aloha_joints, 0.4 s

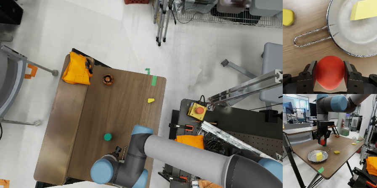R joints -183 -57 97 -130 -90 -165, 636 99 87, -1 0 -100, 31 95 0, 36. Camera 537 -76 1025, 4 -17 -98, -98 -21 0
[-3.196, -0.992, 1.697, -2.268, -1.572, -2.876, 0.42]

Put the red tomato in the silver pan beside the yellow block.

[-3.070, -1.008, 1.724, -2.283, -1.571, -2.928, 0.00]
